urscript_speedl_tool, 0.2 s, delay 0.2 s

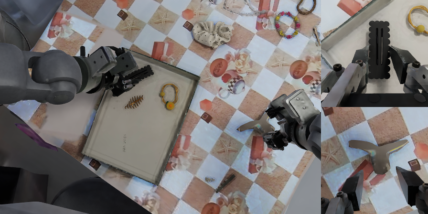R 266 1029 145, -13 98 16, 79 0 62, 48. L -62 1065 287, 47 85 25, 45 1 -89, 28. Camera 1107, 0 98 19, 100 0 0

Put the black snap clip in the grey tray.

speedl(in_tool([-0.001, 0.004, 0.058, 0.01, 0.01, 0.01]), a=5) # right
rq_move(117) # right
speedl(in_tool([-0.013, 0.008, 0.019, -0.03, -0.01, -0.01]), a=5) # left
rq_move(204) # left
